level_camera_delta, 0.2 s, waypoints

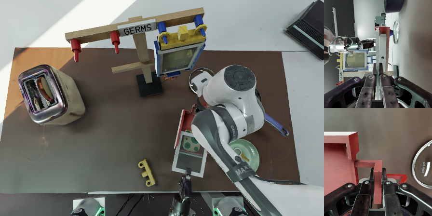R 180 631 103, 0 100 -4, 23 4 97, 13. L 128 630 -185, 23 -1 97, -3 100 2, 6. Camera 763, 2 99 15, 100 -2 0

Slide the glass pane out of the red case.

R500500500500500500487 L490497463499499500494
